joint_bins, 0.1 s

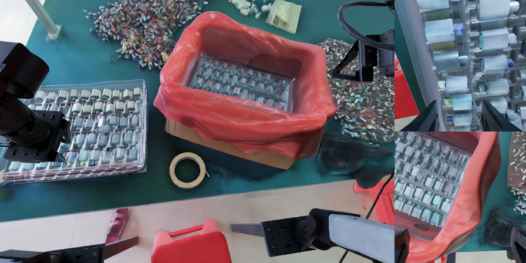R joints -13 78 99 -83 -5 -11, 280 -358 310, 47 -1 -88, -1 -100 1, 98. L joints -11 85 70 -76 -2 -94, 244 269 138, 0 4 -100, 99 -13 0, 43. Camera 63 0 547, 44 -10 -89, -12 -99 6

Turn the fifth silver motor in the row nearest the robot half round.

128 128 128 128 128 128 255 128 128 127 129 128 129 110
